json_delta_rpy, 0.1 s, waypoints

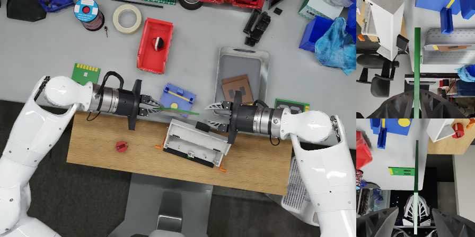R 488 -54 223, 1 87 -49, -100 2 1, 30. L 488 82 189, 0 -87 -50, 100 0 0, 4. Camera 419 25 1004, 6 1 -100, 15 -99 0

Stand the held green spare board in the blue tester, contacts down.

{"right": {"position": {"x": -0.5, "y": 2.8, "z": 2.0}, "rotation": {"roll": -0.3, "pitch": -0.5, "yaw": 0.8}, "grip": 0.40}, "left": {"position": {"x": 0.4, "y": -1.0, "z": 0.0}, "rotation": {"roll": 0.3, "pitch": -0.2, "yaw": -0.4}, "grip": 0.00}}
